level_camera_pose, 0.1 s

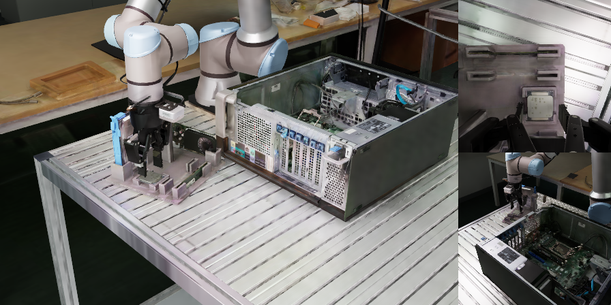R -183 644 1134, 0 100 0, -50 0 -87, 55. Camera 694, 0 47 88, 100 0 0
R454661534500600500450500413055

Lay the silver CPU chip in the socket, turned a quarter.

R454662534500600500451500413054
